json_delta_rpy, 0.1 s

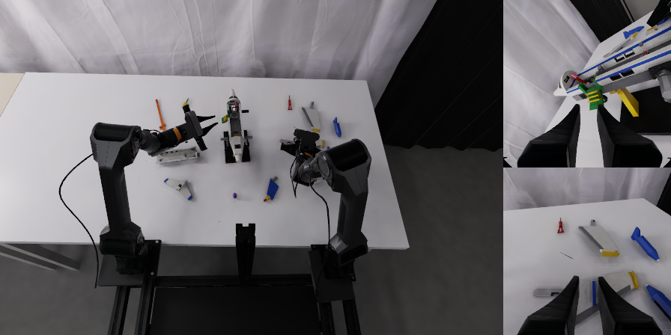R 411 -231 66, 89 -16 -44, -19 -98 -3, 21. L 452 103 112, 59 -79 -15, -67 -38 -63, 19. Camera -191 -29 918, 49 -1 -87, 2 -100 2

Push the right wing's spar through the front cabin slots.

{"right": {"position": {"x": -1.3, "y": -1.6, "z": -1.3}, "rotation": {"roll": 0.1, "pitch": 0.2, "yaw": -0.5}, "grip": 0.22}, "left": {"grip": 0.20}}
